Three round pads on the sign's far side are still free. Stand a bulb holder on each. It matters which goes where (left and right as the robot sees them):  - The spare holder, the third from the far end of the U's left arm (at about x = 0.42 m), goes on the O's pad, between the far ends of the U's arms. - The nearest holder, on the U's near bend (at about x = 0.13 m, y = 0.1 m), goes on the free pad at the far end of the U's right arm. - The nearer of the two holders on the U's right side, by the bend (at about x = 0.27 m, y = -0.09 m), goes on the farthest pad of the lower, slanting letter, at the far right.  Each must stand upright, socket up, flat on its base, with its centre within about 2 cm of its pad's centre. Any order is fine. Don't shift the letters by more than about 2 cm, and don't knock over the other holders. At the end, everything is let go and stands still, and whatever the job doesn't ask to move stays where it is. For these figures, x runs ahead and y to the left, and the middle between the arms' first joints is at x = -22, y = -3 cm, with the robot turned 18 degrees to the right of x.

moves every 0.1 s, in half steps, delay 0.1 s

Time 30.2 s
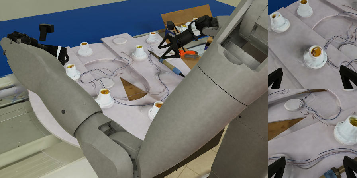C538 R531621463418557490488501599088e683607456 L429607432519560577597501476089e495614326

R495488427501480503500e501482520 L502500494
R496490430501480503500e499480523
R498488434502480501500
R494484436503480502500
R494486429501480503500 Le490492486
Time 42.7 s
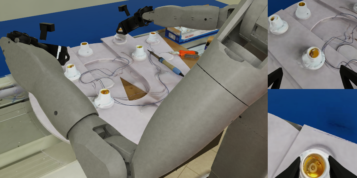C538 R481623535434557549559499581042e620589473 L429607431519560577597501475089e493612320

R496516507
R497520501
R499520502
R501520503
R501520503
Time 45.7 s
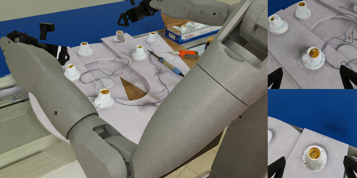C538 R487608530433556549559500580088e628589475 L429607431519560577597501475089e493612320

hold
hold
hold
hold
hold
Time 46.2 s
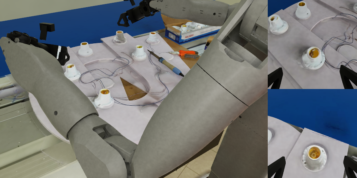C538 R487608530434556549559500580088e628589475 L429607431519560577597501475089e493612320

hold
hold
hold
hold
hold
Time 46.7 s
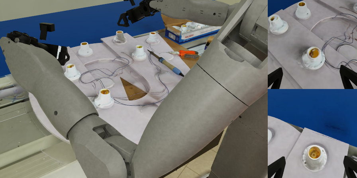C538 R487608530434556549559500581088e628589475 L429607431519560577597501475089e493612320

hold
hold
hold
hold
hold
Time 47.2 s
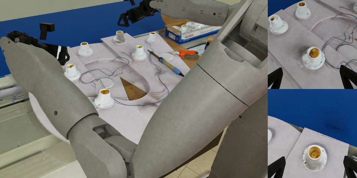C538 R487608530434556549559500581088e628589475 L429607431519560577597501475089e493612320

done
